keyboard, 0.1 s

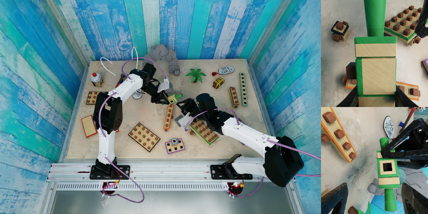R 85 783 440, -62 55 56, -49 -83 28, 55. L 18 816 502, 73 66 -19, -3 -24 -97, 31. Camera 943, -2 87 49, 100 2 0

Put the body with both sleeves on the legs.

R> a1 f1 w1 L> x31
